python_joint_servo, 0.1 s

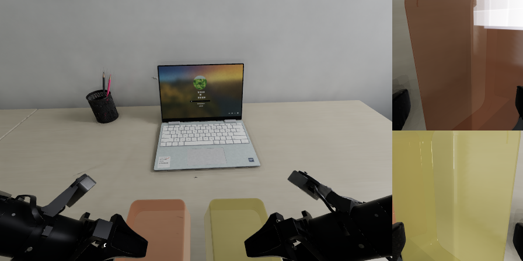R joints 9 101 -23 82 43 -68, 182 -120 55, -1 69 -72, 1 -72 -69, 98. L joints -8 99 -22 -77 45 63, 180 129 58, 1 -69 -72, 0 -72 69, 99. Camera 96 1 392, 77 1 -64, 0 -100 -1
right.servo_j([0.160, 1.766, -0.396, 1.433, 0.756, -1.191])
right.gripper.move(0.098)
left.servo_j([-0.140, 1.729, -0.392, -1.343, 0.779, 1.104])
left.gripper.move(0.099)

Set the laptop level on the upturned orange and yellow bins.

right.servo_j([0.143, 1.687, -0.412, 1.306, 0.765, -1.048])
right.gripper.move(0.099)
left.servo_j([-0.118, 1.654, -0.405, -1.233, 0.802, 0.983])
left.gripper.move(0.100)
